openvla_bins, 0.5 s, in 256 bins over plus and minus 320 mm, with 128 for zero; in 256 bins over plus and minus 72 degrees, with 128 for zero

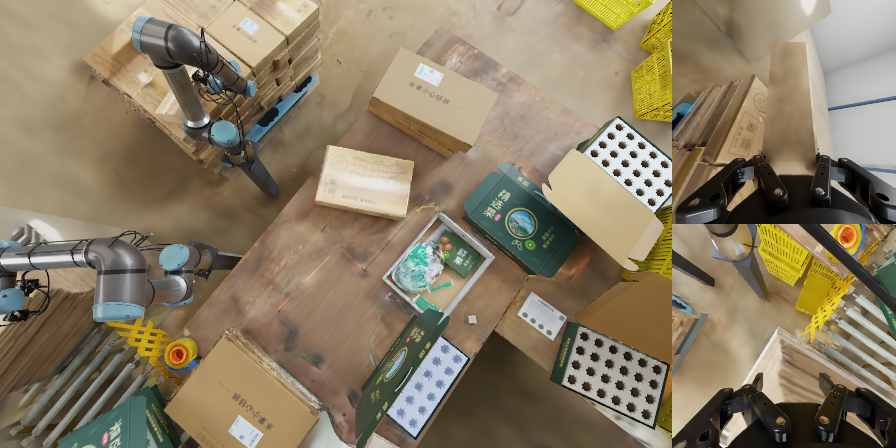R -1149 290 1040, -12 20 97, -9 97 -21, 87. L -780 -771 1509, -86 6 51, -49 -37 -79, 66. Camera 1547, 0 -16 -99

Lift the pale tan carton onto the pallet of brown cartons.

128 128 128 128 128 128 253 140 140 158 141 100 130 83
